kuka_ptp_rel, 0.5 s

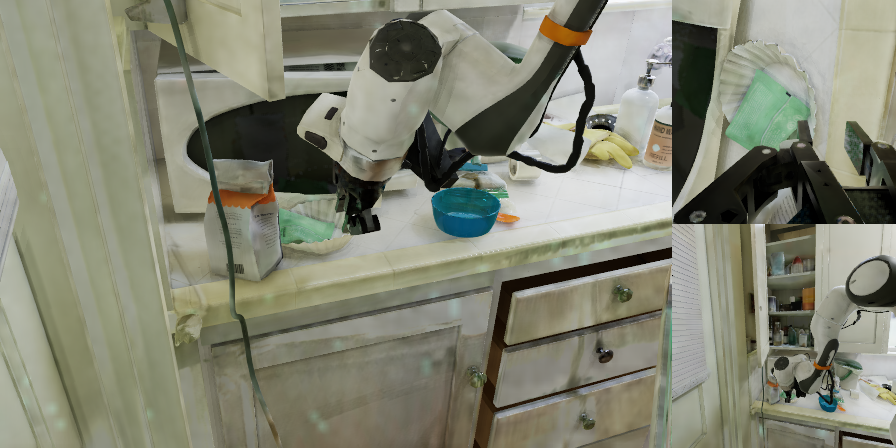R joints -13 9 20 -140 -77 151 27, 531 21 102, 40 -39 -83, -63 54 -56, 31. Camera 178 677 520, 43 -75 -50, -87 -49 0

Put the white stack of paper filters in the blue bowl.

PTP_REL {A1 -0.40, A2 1.04, A3 -0.52, A4 0.60, A5 -1.39, A6 1.12, A7 0.29}
GRIP(30.9)
